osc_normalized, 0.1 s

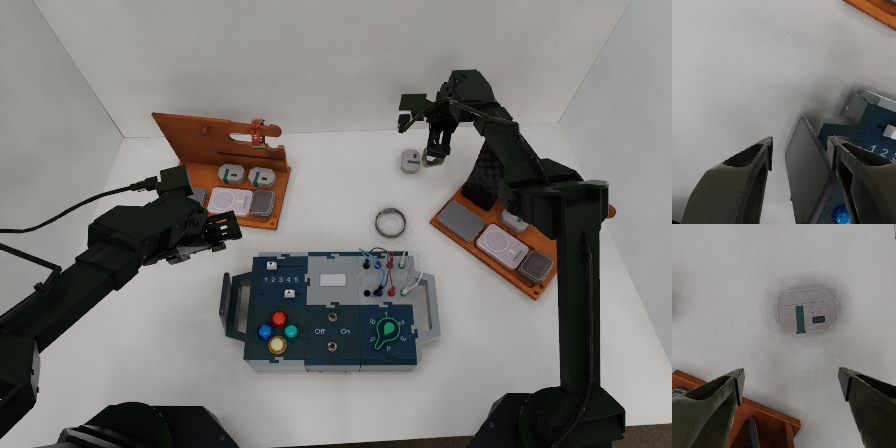R 572 -214 98, 9 10 -99, 96 -27 6, 68. L 298 237 188, 16 13 -98, 31 -95 -7, 37. Camera -3 -1 871, 46 0 -89, -3 -100 -2

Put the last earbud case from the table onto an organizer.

[0.041, 0.022, -0.033, 0.000, -0.015, 0.035, -1.00, -0.054, -0.022, 0.025, 0.024, -0.004, -0.062, -0.07]
